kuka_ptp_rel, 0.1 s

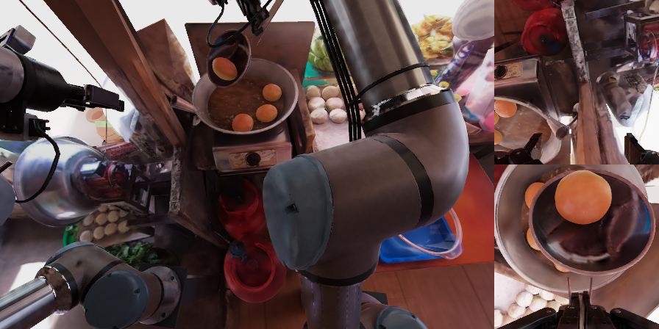R joints 113 -55 34 -81 -106 74, 677 46 422, 28 -19 -94, 77 62 11, 6. L joints 71 -127 112 -103 -82 -16, 373 355 427, 50 -3 -87, 1 100 -3, 88. Camera 85 -12 759, 46 10 -88, 11 -99 -5

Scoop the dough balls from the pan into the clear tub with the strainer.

R: PTP_REL {A1 -1.51, A2 -0.88, A3 2.05, A4 -1.07, A5 -0.22, A6 -0.47}
R: GRIP(0.0)
